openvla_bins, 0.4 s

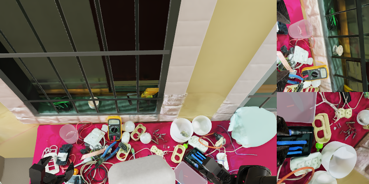R 311 351 1224, -26 -7 96, 68 -72 13, 22. L -329 290 1096, 22 -44 87, 97 23 -13, 92. Camera 1334, -1 -47 -88

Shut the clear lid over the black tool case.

111 177 102 173 189 102 92 128 128 128 128 128 128 255
